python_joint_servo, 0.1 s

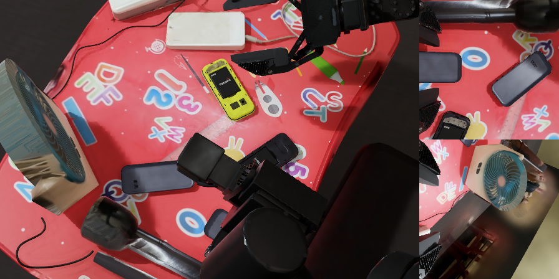R joints 25 -35 16 -104 13 -16 0, 377 -141 156, 81 54 -22, 57 -64 51, 66. L joints 16 11 -20 -118 66 65 68, 238 84 34, 26 1 -97, 0 -100 0, 59. Camera 126 324 985, 20 -33 -92, -85 -52 0
right.servo_j([0.441, -0.606, 0.287, -1.815, 0.227, -0.280, 0.008])
right.gripper.move(0.066)
left.servo_j([0.272, 0.184, -0.355, -2.064, 1.146, 1.127, 1.183])
left.gripper.move(0.059)

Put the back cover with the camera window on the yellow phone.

right.servo_j([0.421, -0.616, 0.306, -1.749, 0.269, -0.372, -0.017])
right.gripper.move(0.065)
left.servo_j([0.252, 0.202, -0.382, -2.018, 1.118, 1.089, 1.136])
